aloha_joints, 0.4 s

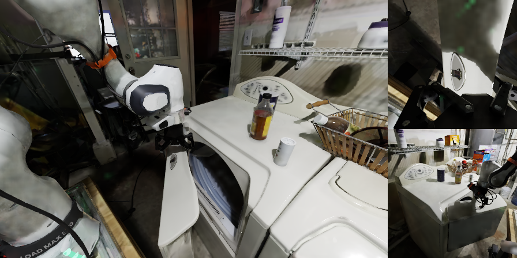R joints -12 -6 7 -159 2 152 130, 378 -34 -37, -2 1 -100, 70 -72 -3, 88. Camera 112 -386 356, 62 58 -52, 66 -75 -4
[-0.217, -0.111, 0.129, -2.774, 0.032, 2.653, 2.265, 1.00]

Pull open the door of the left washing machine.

[-0.197, -0.213, 0.162, -2.877, 0.060, 2.676, 2.365, 1.00]
